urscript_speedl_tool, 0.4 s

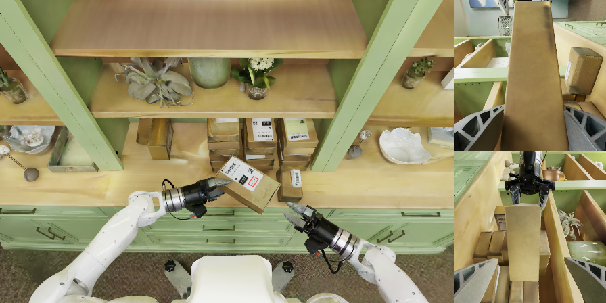R 194 880 351, -82 0 58, 0 -100 0, 73. L -6 883 436, 95 4 30, -5 100 1, 48. Camera 1085, -1 84 54, 100 1 0

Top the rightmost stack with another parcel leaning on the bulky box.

speedl(in_tool([0.000, 0.000, 0.000, 0.00, 0.00, 0.00]), a=5) # right
rq_move(38) # right
speedl(in_tool([0.010, 0.003, 0.023, 0.05, 0.03, -0.03]), a=5) # left
rq_move(244) # left
